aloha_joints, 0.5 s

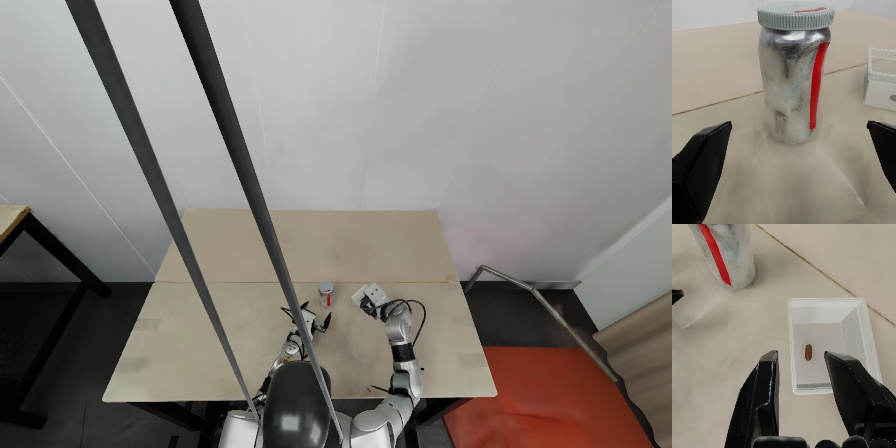R joints -49 -42 9 12 5 52 57, 397 -161 96, 55 48 -68, 70 -71 7, 30. L joints -22 4 -17 0 -5 21 -1, 387 4 58, 90 -40 -17, -40 -92 0, 85. Camera -79 -41 1030, 67 0 -75, 4 -100 3
[-0.386, 0.064, -0.295, -0.006, -0.092, 0.370, -0.013, 0.99, -0.861, -0.733, 0.160, 0.208, 0.092, 0.906, 0.999, 0.35]

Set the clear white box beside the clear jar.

[-0.310, 0.094, -0.301, -0.213, -0.096, 0.455, -0.010, 1.00, -0.857, -0.810, 0.124, 0.137, 0.113, 0.952, 1.048, 0.36]
